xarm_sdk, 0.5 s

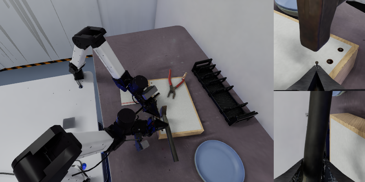R 375 -176 131, 97 -10 -20, -20 9 -98, 21. L 379 -101 67, 48 -80 -37, -85 -52 0, 0. Camera 209 -374 719, 13 55 -82, 97 -23 0
right.set_servo_cartesian([375.4, -175.6, 131.4, -101.8, 4.2, -96.5])
right.set_gripper_position(205)
left.set_servo_cartesian([378.8, -100.9, 66.8, 179.7, -68.6, -58.4])
left.set_gripper_position(3)

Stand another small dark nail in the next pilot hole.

right.set_servo_cartesian([374.1, -177.4, 97.7, -102.2, 3.8, -96.5])
right.set_gripper_position(0)
left.set_servo_cartesian([378.1, -99.9, 58.3, 179.3, -68.0, -57.9])
left.set_gripper_position(0)
